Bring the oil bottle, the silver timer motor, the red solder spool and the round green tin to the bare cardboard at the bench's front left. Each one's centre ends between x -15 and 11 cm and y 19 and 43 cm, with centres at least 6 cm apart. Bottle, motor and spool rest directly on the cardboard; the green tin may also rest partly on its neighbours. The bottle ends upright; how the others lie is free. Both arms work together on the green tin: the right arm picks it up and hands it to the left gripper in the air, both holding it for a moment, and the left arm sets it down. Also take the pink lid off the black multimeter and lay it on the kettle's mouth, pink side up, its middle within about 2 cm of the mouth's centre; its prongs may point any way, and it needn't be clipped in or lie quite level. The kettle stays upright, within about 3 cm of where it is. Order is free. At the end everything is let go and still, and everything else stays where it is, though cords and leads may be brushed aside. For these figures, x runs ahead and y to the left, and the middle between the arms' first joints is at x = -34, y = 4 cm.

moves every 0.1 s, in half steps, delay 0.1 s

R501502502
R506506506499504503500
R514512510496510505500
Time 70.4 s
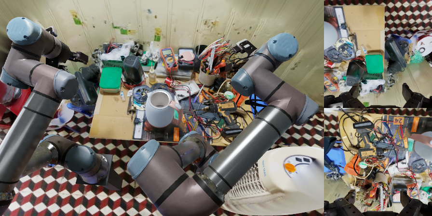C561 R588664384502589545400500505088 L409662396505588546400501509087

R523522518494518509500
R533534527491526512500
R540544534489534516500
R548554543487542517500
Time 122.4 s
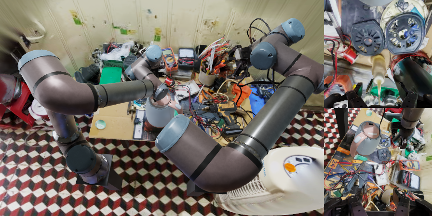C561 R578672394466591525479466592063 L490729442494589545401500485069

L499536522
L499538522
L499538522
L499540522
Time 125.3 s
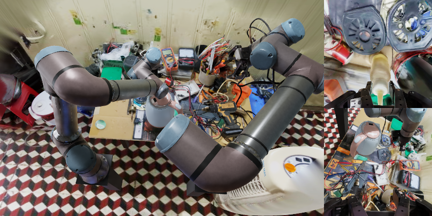C561 R578672394466591525479466592063 L488741450493589544401499485039

L503468498
L504478500
L504486500
L503488501
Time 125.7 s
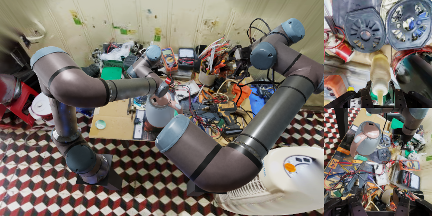C561 R578672394466591525479466592063 L488737449493589544401499485039

L503490501
L503492501
L503494501
hold
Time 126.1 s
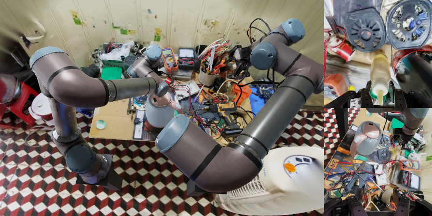C561 R578672394466591525479466592063 L489736449493589544401500485039

hold
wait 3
L500484488
L501438460
L498376417
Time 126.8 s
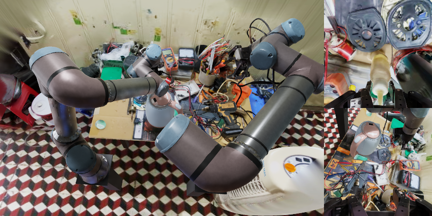C561 R578672394466591525479466592063 L489735449493589545401500485039

L486324372
L472294341
L470334368
L460350372
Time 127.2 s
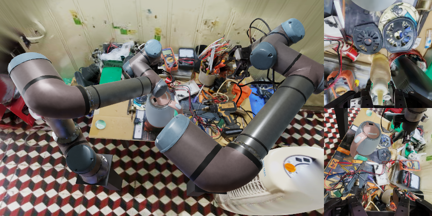C561 R578672394466591525479466592063 L488716437493589545401500485039

L460388398
L469424427
L479454454
L487476475
